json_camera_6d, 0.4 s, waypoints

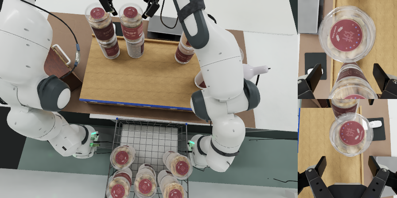R -20 -397 639, -53 18 83, 9 -96 26, 87. L -144 -413 646, 28 25 93, -4 97 -25, 87. Camera 970, 4 -27 -96
{"right": {"position": [-0.020, -0.397, 0.639], "rotation": [-0.843, -0.213, -0.495, 0.089, -0.961, 0.261], "gripper": 0.087}, "left": {"position": [-0.144, -0.413, 0.646], "rotation": [0.958, -0.030, -0.286, -0.044, 0.968, -0.248], "gripper": 0.087}}

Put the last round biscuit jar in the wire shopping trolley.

{"right": {"position": [-0.016, -0.406, 0.652], "rotation": [-0.851, -0.211, -0.481, 0.083, -0.958, 0.273], "gripper": 0.087}, "left": {"position": [-0.153, -0.418, 0.646], "rotation": [0.950, -0.012, -0.312, -0.078, 0.958, -0.275], "gripper": 0.088}}
